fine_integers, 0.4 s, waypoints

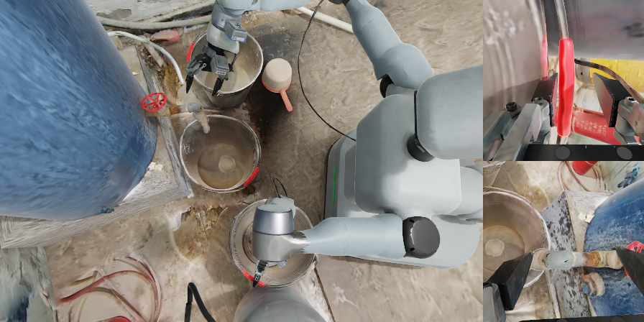R 578 -143 678, 31 59 -74, 82 24 53, 84. L 339 412 337, 19 86 -47, 16 44 88, 34. Camera 408 255 1516, 3 -24 -97, -99 -11 0
57764,-14307,67825,-15549,-24187,-10995,8403,33907,41173,33711,3706,25967,15802,3428

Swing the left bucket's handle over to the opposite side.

57762,-14310,67814,-15555,-24194,-10982,8302,34301,42489,34316,3696,25926,15886,3379
